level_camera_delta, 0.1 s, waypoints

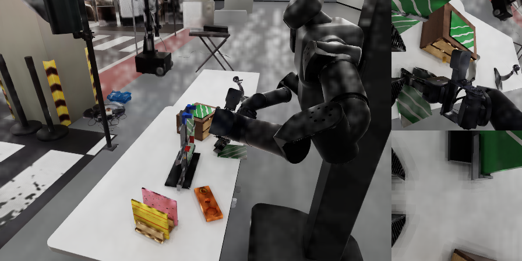R 109 781 1175, -56 82 10, 18 0 98, 40. L 105 520 946, 6 51 86, 94 26 -21, 31. Camera 797, 0 50 87, 100 0 0

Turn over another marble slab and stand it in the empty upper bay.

R520501493500499499501 L500500500501500501501
